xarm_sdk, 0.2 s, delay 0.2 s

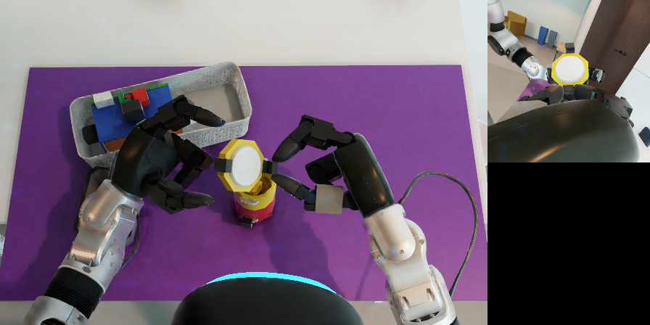R 267 -1 206, -6 100 -2, 93 7 35, 12, tips -30 75 133, -27 94 125, -56 41 57. L 269 76 211, -23 -87 43, 94 -9 32, 76, tips 11 39 133, 9 128 137, 44 42 57. Camera 13 6 855, 37 4 -93, 8 -100 -1
right.set_servo_cartesian([266.8, -0.9, 206.1, 93.0, -69.2, -179.1])
right.set_gripper_position(106)
right.move_thumb(-29.5, 75.2, 132.7)
right.move_index(-27.0, 93.7, 125.0)
right.move_middle(-56.4, 40.5, 56.8)
left.set_servo_cartesian([269.3, 75.8, 211.5, 37.1, 57.7, -62.9])
left.set_gripper_position(676)
left.move_thumb(10.7, 39.5, 133.1)
left.move_index(9.0, 127.5, 136.5)
left.move_middle(43.5, 42.3, 57.2)

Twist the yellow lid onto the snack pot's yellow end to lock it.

right.set_servo_cartesian([264.7, 0.1, 207.0, 89.8, -69.3, -175.7])
right.set_gripper_position(0)
right.move_index(-27.1, 93.9, 125.0)
left.set_servo_cartesian([269.3, 75.9, 211.5, 37.2, 57.6, -62.9])
left.set_gripper_position(731)
left.move_thumb(10.5, 40.1, 133.2)
left.move_index(9.0, 127.3, 136.6)
left.move_middle(43.5, 42.3, 57.1)
